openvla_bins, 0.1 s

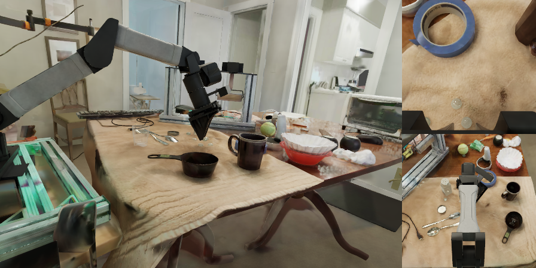R 2 5 757, 39 91 15, -23 25 -94, 31. Camera 232, 8 -97 -25

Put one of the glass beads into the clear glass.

128 128 128 128 128 128 109
